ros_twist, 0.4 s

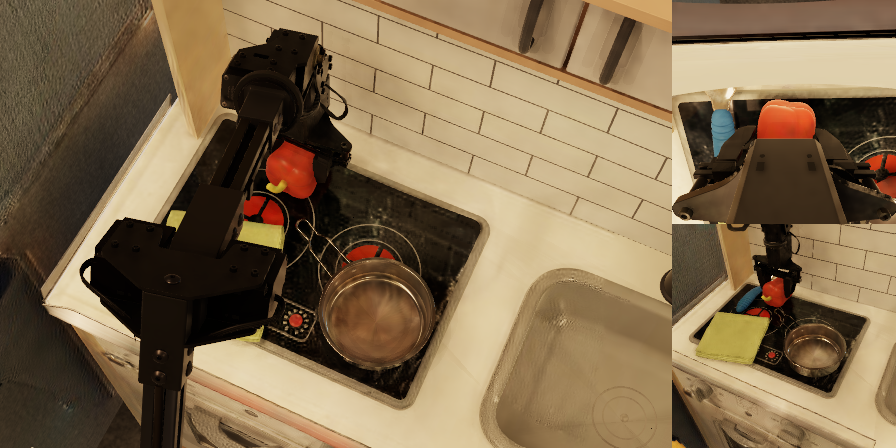R 398 98 37, 0 0 -100, -1 -100 0, 43. Camera 9 -132 865, 38 19 -91, 45 -90 0

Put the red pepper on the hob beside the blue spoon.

twist: {linear: {x: 0.000, y: -0.001, z: 0.000}, angular: {x: 0.00, y: 0.03, z: 0.04}}
gripper: {position: 0.056}
